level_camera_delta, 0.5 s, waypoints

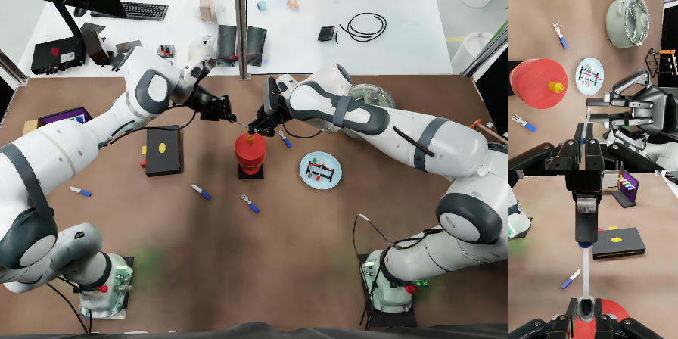R -6 849 567, -71 71 -2, -2 0 100, 22. L -74 792 569, 70 72 -2, 72 -70 1, 6. Camera 1208, 0 90 44, 100 0 0

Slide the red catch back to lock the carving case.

R505495500500500500515 L500500500500500500494
